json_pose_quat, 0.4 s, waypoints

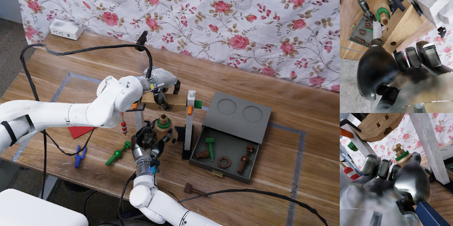R 559 -23 169, 92 -37 15, -40 -90 19, 59, tips -4 -138 242, -5 -213 242, 9 -149 145, 31 -152 138, 49 -153 126. L 580 -42 299, 3 -20 -98, 100 7 1, 41, tips -35 147 228, -35 200 226, -17 159 128, 3 162 122, 21 171 111. Camera -113 -283 1311, 53 19 -83, 33 -94 0
{"right": {"position": [0.559, -0.023, 0.169], "rotation": [0.215, 0.647, -0.064, 0.729], "gripper": 0.059, "thumb": [-0.004, -0.138, 0.242], "index": [-0.005, -0.213, 0.242], "middle": [0.009, -0.149, 0.145], "ring": [0.031, -0.152, 0.138], "little": [0.049, -0.153, 0.126]}, "left": {"position": [0.580, -0.042, 0.299], "rotation": [0.077, 0.679, 0.728, -0.063], "gripper": 0.041, "thumb": [-0.035, 0.147, 0.228], "index": [-0.035, 0.200, 0.226], "middle": [-0.017, 0.159, 0.128], "ring": [0.003, 0.162, 0.122], "little": [0.021, 0.171, 0.111]}}

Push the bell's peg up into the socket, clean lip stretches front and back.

{"right": {"position": [0.573, -0.021, 0.205], "rotation": [0.200, 0.642, -0.056, 0.738], "gripper": 0.045, "thumb": [-0.004, -0.137, 0.242], "index": [-0.005, -0.212, 0.242]}, "left": {"position": [0.579, -0.043, 0.299], "rotation": [0.078, 0.678, 0.728, -0.063], "gripper": 0.027, "thumb": [-0.035, 0.146, 0.228], "index": [-0.035, 0.199, 0.226]}}
